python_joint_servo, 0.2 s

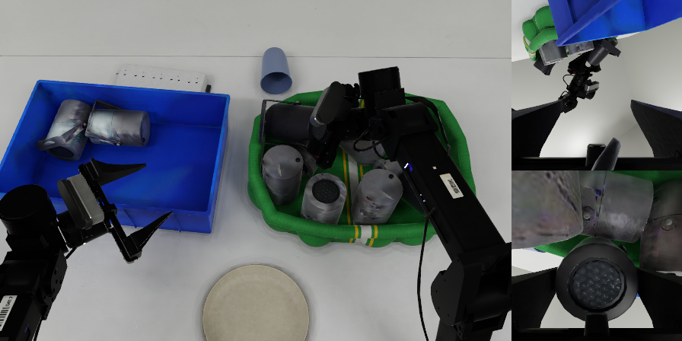R joints 12 116 108 -42 -29 -43, 491 -98 128, 43 62 -66, -88 45 -15, 76. L joints 4 64 41 6 57 29, 312 170 200, 56 -82 -14, 82 51 27, 88. Camera -33 -5 862, 50 1 -86, 1 -100 -1
right.servo_j([0.210, 2.032, 1.880, -0.731, -0.508, -0.748])
right.gripper.move(0.076)
left.servo_j([0.070, 1.122, 0.723, 0.110, 0.994, 0.506])
left.gripper.move(0.088)

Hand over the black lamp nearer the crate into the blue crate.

right.servo_j([0.207, 1.945, 1.834, -0.722, -0.568, -0.742])
right.gripper.move(0.035)
left.servo_j([0.011, 1.268, 0.941, -0.172, 1.078, 0.752])
